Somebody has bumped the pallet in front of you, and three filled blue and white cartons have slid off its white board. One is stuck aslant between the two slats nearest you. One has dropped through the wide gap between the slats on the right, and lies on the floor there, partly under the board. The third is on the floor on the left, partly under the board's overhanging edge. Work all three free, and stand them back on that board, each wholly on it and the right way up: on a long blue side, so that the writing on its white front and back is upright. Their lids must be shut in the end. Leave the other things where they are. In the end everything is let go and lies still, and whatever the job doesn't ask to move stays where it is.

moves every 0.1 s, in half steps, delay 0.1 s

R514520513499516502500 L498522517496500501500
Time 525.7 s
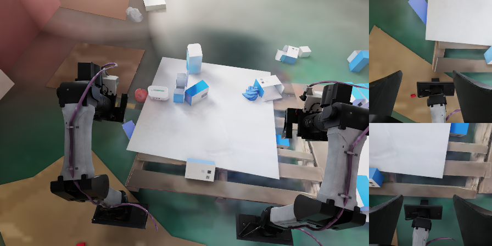C557 R602656339503589545599502488087 L432657357504590542600500491087

R525542527497532505500 L494546532492500500500
R535558535495544505500 L491564548488500501500
R544562535493552506500 L490572550486502501500
R547560534493556506500 L490570550488502503500
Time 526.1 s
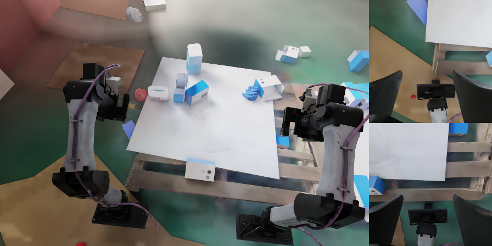C557 R605666345508591542595506470087 L431667364504593536600499491087

R548558536495558505500 L489566548490502502500
R548560536495560503500 L487566548490502502500
R549560533495560503500 L487568548488502503500
R551560533495560503500 L485568549488502503500
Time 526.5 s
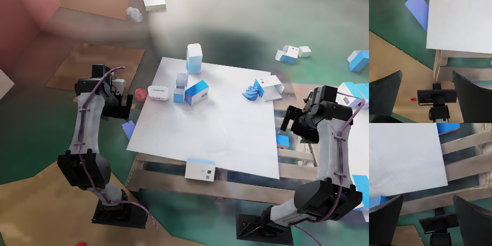C557 R610675351514592536586507449087 L430677371504595531600499491087

R551560533495560503500 L485568547488502503500
R552560535495560503500 L483568547488502503500
R552562535495560503500 L483568547488502503500
R552560537497562503500 L483566549489502505500
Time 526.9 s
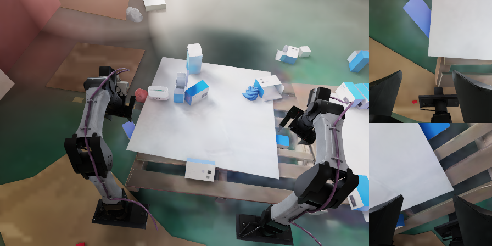C557 R617688357520595525566506425087 L429691378504598521600498490087

R553558538496562501500 L484560551491502504500
R553554540498562500500 L483550556495502505500
R557548548501560498500 L484544560499502504500
R560540551503560497500 L485542557499502504500
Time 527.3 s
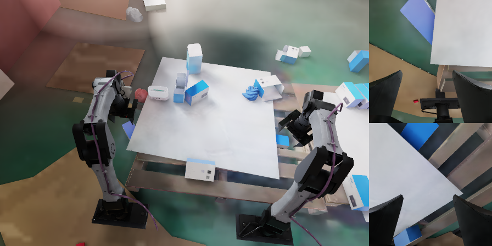C557 R622700362522597512542502409087 L427703385503599513600498490087

R560540551503560497500 L485544555499502502500
R560542549503560497500 L486544553497502503500
R557546546501560498500 L486544551497504503500
R556546544500560498500 L485544547497502503500
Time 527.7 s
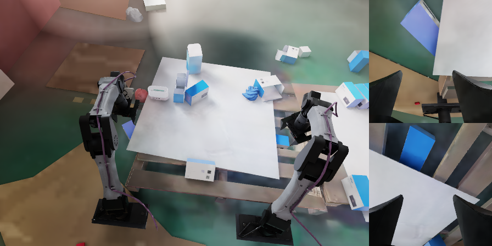C557 R628710369522597504516500401087 L426712391503600508599498490087

R556546544499560496500 L485542541497502503500
R545528532501544496500 L487526530
R542526527502536493500 L488520528499502504500
R539522523502530493500 L488518528499502504500
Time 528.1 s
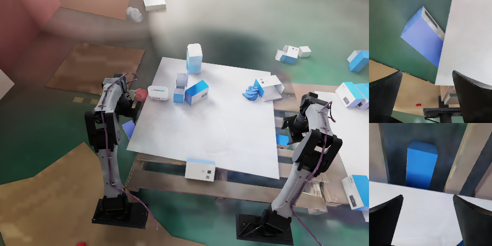C557 R632717374521598497495498400087 L426718394502600504599499490087

R538526521502528493500 L488522528499502502500
R532520513501522494500 L491516521
R527516510501516494500 L492512516499502502500
R527510510502512493500 L492508518
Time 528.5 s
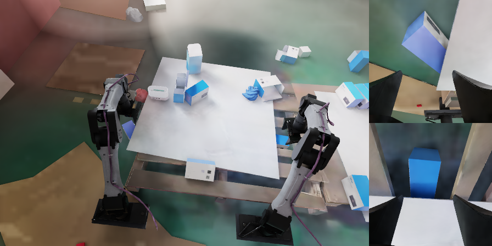C557 R633722375520598494486497401087 L425722396501600502599499489087

R527512510502510493500 L493508520
R526514506501508494500 L492510516500502502500
R525516508501508494500 L494508516
R525516508502508493500 L494508516500502502500
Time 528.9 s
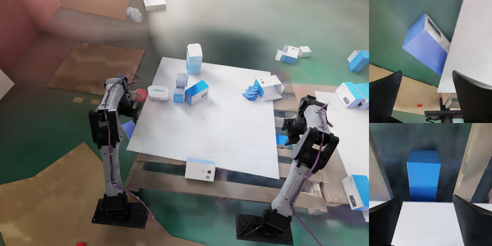C557 R634724375519598493484496401087 L425723397501600501599499489087

R525516510502508493500 L494508516
R524514506502506493500 L494506516500502502500
R521512503501506494500 L493502514
R520508499499506494500 L495500514
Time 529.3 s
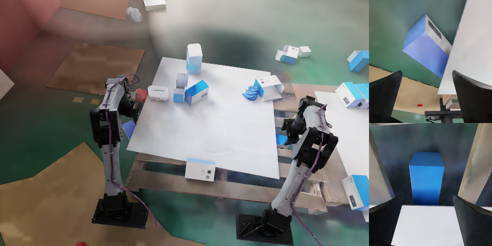C557 R635726377520598495483498402087 L425725397501600499599499490087

R518508498499504494500 L495498514
R518508498499504494500 L495498512
R518508498499504494500 L496500509
R516508496497504497500 L497500505
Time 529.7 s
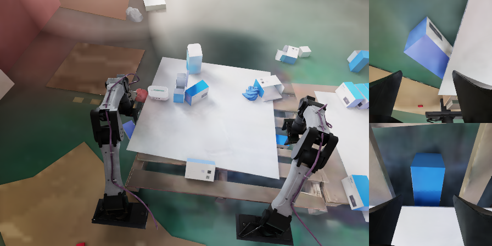C557 R635726377521598494482498402087 L424725399500600501599500489087

R512506497
R506500501
R503492505
R501490506
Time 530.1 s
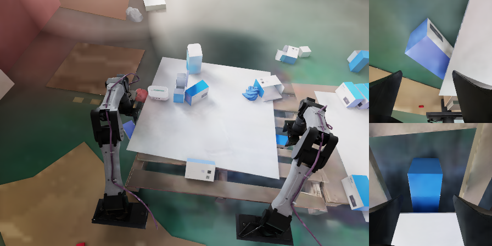C557 R637728376522597492481496402087 L424725399500600501599500488087

R501490506
R501492504
R499494502
hold
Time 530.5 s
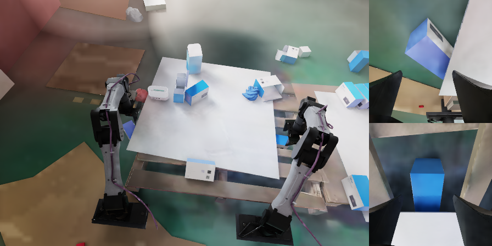C557 R637727377522597493480498402087 L424725399500600501599500488087

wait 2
R494504499501502498500 L496504501498486499500
R489510497501506496500 L493508504498470499500
R488518493499504496500 L491512506498458499500
R489518490 L491512506496450499500
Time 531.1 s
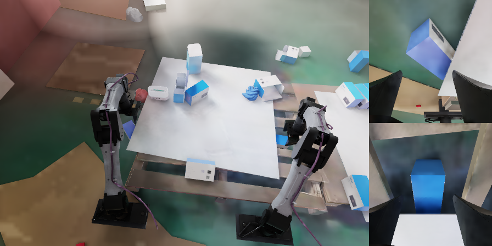C557 R637729376523597492478497402087 L423726399500600499600500497087

R489516497 L493512506496446499500
R489516497 L496512509498446499500
R486520495 L496512507496444499500
R486524495 L496510507496444499500
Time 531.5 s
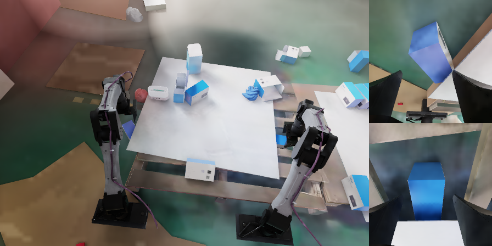C557 R637732376524597493477499403087 L421728400501600497597500522087

R484526494 L496512507496446501500
R484528494 L496514507496446501500
R484532492 L498520507496454499495
R484534492 L498526507496462499495
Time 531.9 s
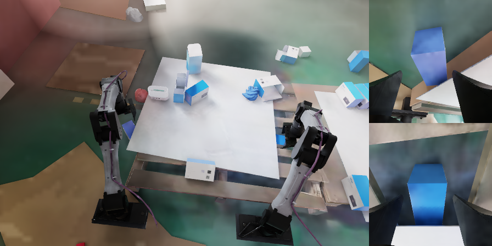C557 R637735377525597494477500403087 L419731401502600494588501547084

R484536492494498501500 L500534502496472499500
R481536490494498501500 L504540501495482497500
R482538492492498502493 L507542496495488495500
R481540490492498502493 L509548494493492496500
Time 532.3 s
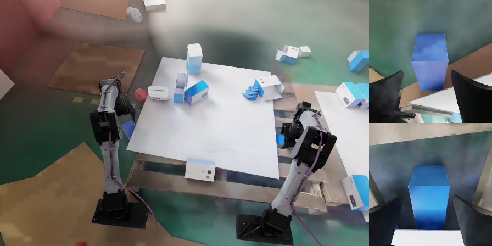C557 R637737377525597495477501403084 L419735401503600493584502554083

R484538492492498502491 L511544487492494494493
R484532494494498501495 L514542482490496494493
R484532494494498501493 L518538479490496492492
R484532494494498501495 L519538479490496492500
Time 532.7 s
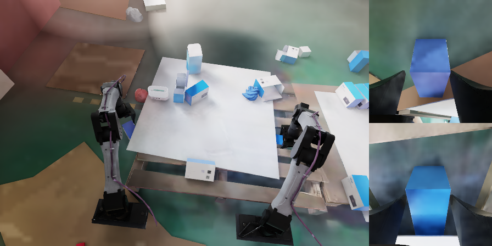C557 R637739377525597494477500403074 L419739400503599490584502555075

R484530494 L518532483492496492500
R484526492 L515524486492498494500
R486522493 L514518488495498495500
R486520493 L512514491495498495500
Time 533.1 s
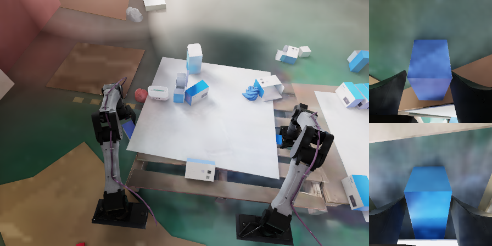C557 R636740377524597493477499403072 L420742399505599488583502555072

R486520493 L512510491497498495500
R486520493 L513510493
R487518491497498503474 L510508491497498497473
R492514492497500503474 L508504498500498498473
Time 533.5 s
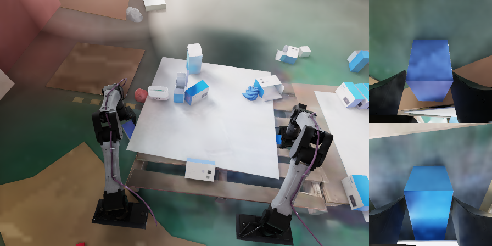C557 R635742377524597493478498403061 L421743398508599487583501556062

R501500496498500500485 L493494496498498500485
R505492495498500500485 L480490493498498500485
R513490495498498500485 L469486493500498502485
R524488496 L457482492500496502490
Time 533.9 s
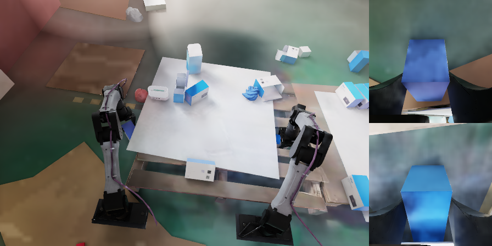C557 R635742377524597493478498403061 L420743398508599487582501557062

R531486499500494500490 L448480488500492502490
R539486499500494500490 L446476489500492502490
R545486497 L448476490500492502490
R545486497500496500490 L453474493502492501490
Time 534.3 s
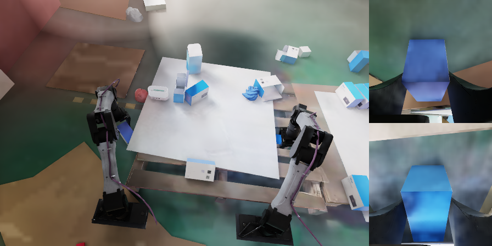C557 R638742377524597493480498402061 L413743396510599486578501562062

R539486499 L459474500505494503490
R531486499 L472476505505496503490
R527484500502496500490 L477474506505498503490
R527486500 L477474508507498502490
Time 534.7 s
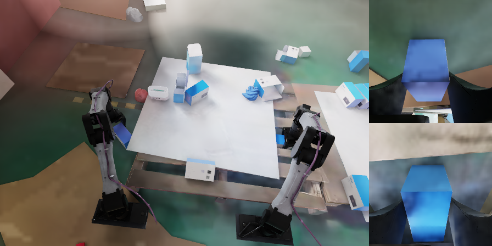C557 R640742377524597492481497402061 L409742394510598485576502565062

R529486499 L473476509507496504490
R531484501502496500490 L469476508507496504490
R531484501 L469474508507496504490
R529484501 L471474509507496504490
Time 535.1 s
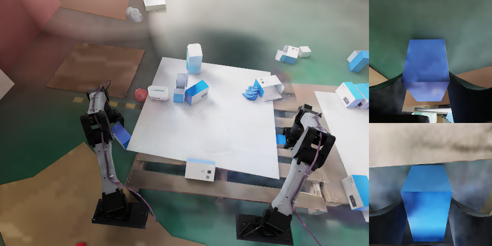C557 R642742377524597493482497402061 L406742393511598485574502567062

R525484500 L478474512507498504490
R520484499 L484474512507500504490
R518484500 L488476511507500504490
R518484500 L488476511507500502490
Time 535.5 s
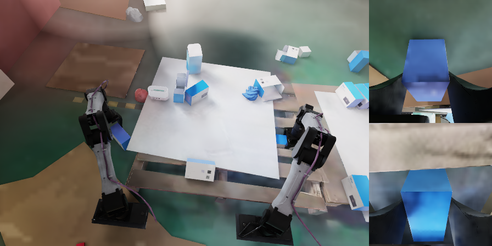C557 R643742376524597492483497402061 L405742393511598486573502568062

R517484502 L490476511505500503490
R509486504 L488476511505500505490
R501490506 L490482511505500505490
R497494505 L493490504
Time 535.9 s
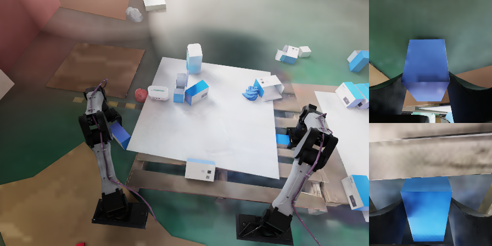C557 R646740376524597493483497402061 L404740394510599487573501568062

R497494505 L495490503
R497494505 L495490503
R497496505 L497490505
R497496503 L499492504
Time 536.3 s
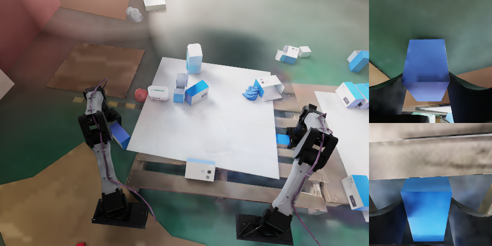C557 R646740376524597493483497402061 L403740394509599488573502568062

R497496503 L500492502
R499496502 L500494502
R499496502 L500494502
L500494502
L500496500
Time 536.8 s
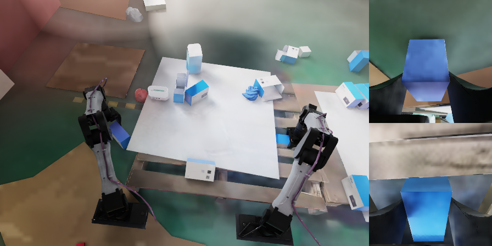C557 R646740376524597493483497402061 L403740395509599488573502568062

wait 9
R500490500500500490490 L500486500502498500490
R498482500500500482490 L498476499504496499490
R497476497496500474490 L498468499504492499490
R499468496496500468490 L497466495504490499490
R503466497495502464490 L498472490500490498490
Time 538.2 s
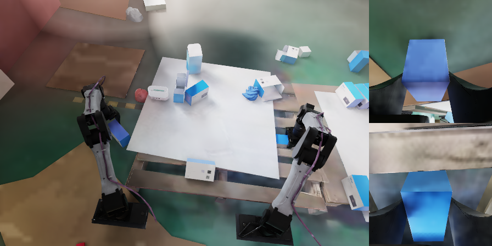C557 R644738377533594492484497401061 L402733395508599492571500570062

R508468492495504462490 L499478488500490498490
R510472489494504460490 L501482489500490498490
R511472487494504458490 L500478492501488498490
R511470487493504456490 L501476494501488498490
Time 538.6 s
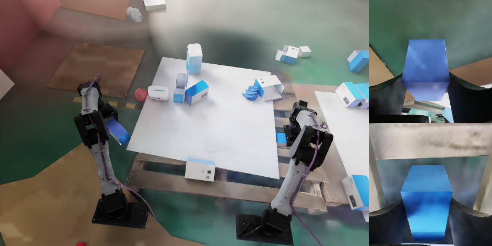C557 R643736377546589491485498401061 L401729395507600494569500572062

R512468489493504454490 L502478491500488498490
R514466488494504452490 L503480489499488496490
R515466486494506450490 L502480491499488496490
R517464484493506448490 L502476491501488496490
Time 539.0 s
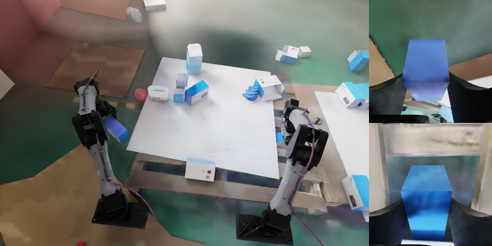C557 R641733378563577490486499401061 L401723393507600495565499576062

R518464483491506449490 L501476494501488498490
R524458480491506449490 L501474498503488497490
R530452480492506450490 L503472497503490497490
R538442480495506454490 L501472498503490497490
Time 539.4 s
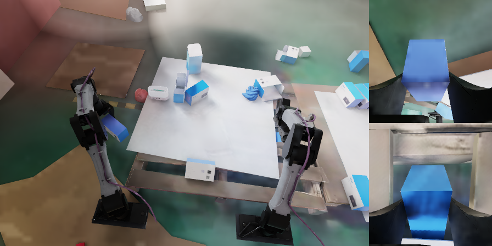C557 R642729378576564488485498401061 L400719392507600496561499579062

R543432481496506458490 L500472500503488497490
R543418481496504468490 L499468502505488497490
R541408484498502476490 L498466507508488498490
R532398486499502488490 L499466506508490498490
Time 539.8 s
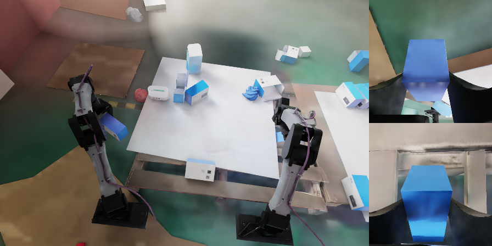C557 R646722377581557487485499401061 L400714391507600497557499582062

R528396489499502494490 L499468506508490498490
R524398498506502499490 L502474508507492496490
R514408507510500500490 L501480506507492496490
R509428502507502502490 L501484506505494497490
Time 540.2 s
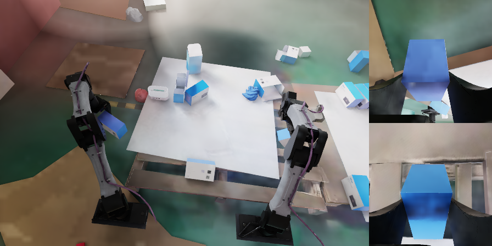C557 R647710377580558487485499401061 L399710391506600499555498584062

R507446496503502503490 L503486505505494497490
R510458498505502503490 L504490507505496497490
R512468497 L504492507503496495490
R509468496504502501490 L503492505503496495490
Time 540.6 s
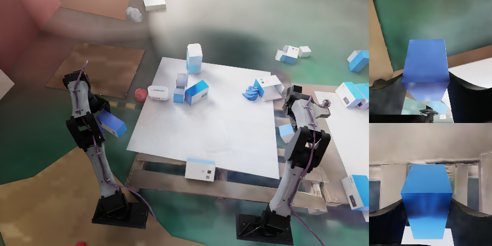C557 R646705377577562488485499401061 L399707391506600500554497584062

R509466496 L502496508505496497490
R512466497504504499490 L502506508503496495490
R512466497502504500490 L505506503501496494490
R514476499 L505506505501496494490
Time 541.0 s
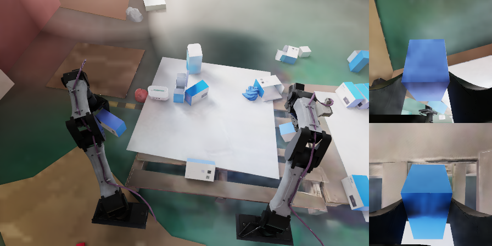C557 R645700377575565488486499401061 L399707391506600501553496585062

R516492498 L505506505501496496490
R515504494 L504506507
R515506492499504494490 L505506505
R515504492499504494490 L505506505
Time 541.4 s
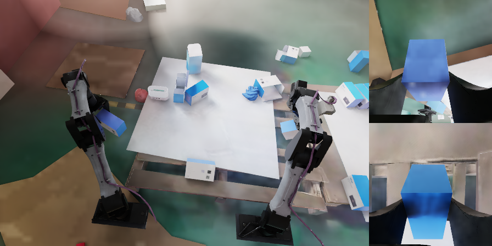C557 R646699378575565489485501401061 L399707391506600501552496585062

R514506490497504495490 L505506503
R512506491497504495490 L502506501
R510506491497502495490 L500506502
R507506494 L500506500
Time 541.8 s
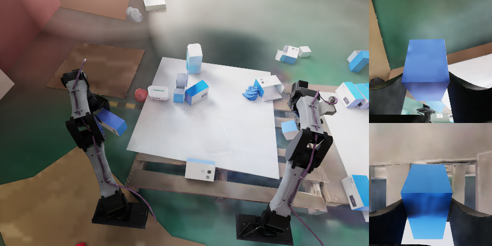C557 R647699377576564488484500401061 L400706392507600502551495586062

R505502497 L500506500
R504498499 L498506500
L498506500
L498506500
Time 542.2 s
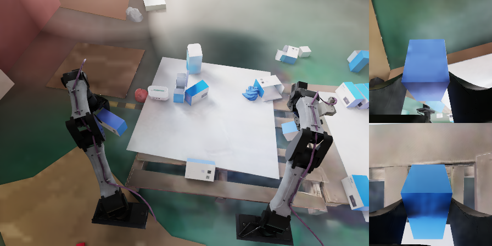C557 R647700377576563487484500401061 L400706392508600502551495586062

L500506500
L500506500
L500506500
R475494500499494511490 L530504497498496499490
R452492499497486521490 L558502492495490497490
R443490502498484525490 L568496485493488498490
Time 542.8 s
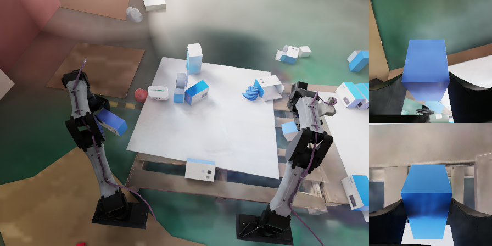C557 R646701376574566487485497401061 L402711390509600498548497588062

R429484505501480531490 L586474489498488499490
R418478508504476534490 L593466493502486500490
R418478510504478532490 L582468492502486500490
R413486507502476534490 L586476489500484498490
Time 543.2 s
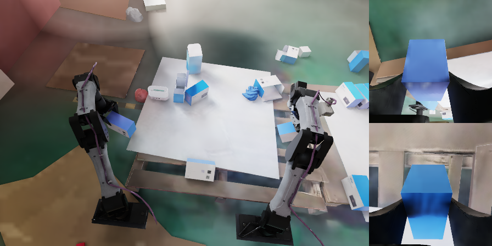C557 R638699375566575492493495400061 L415709390510600497543499590062

R409498506501476537490 L589484486498482499490
R417498506502478534490 L581486486498484499490
R410502502501476537490 L586484489500482498490
R405508501499474539490 L590484488500482498490
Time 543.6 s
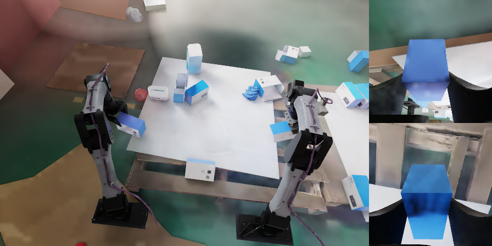C557 R630700376557582496501494400061 L425710388510599495537501593062

R412508501499476537490 L581484486500482498490
R408512502499476539490 L587488487499482496490
R403514501500474541490 L589490486499482496490
R409512500501476537490 L579490485497484497490
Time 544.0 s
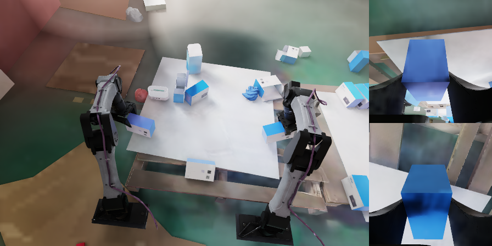C557 R620704375543590498513491401061 L439710387511599494528503596062

R405514501501476539490 L581494484497484497490
R406514505503476538490 L577496485499484496490
R417510506505478536490 L565496486500486498490
R425512504504480532490 L552498487500490498490
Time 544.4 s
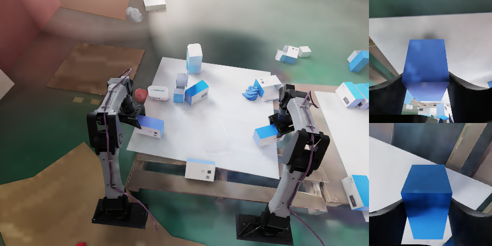C557 R612709374532595499521492403061 L448712386512599492522505597062

R435512504505484528490 L539502490501492498490
R439512505504486524490 L530504488501494498490
R448504505505488521490 L526498487
R454502505504490517490 L522496488
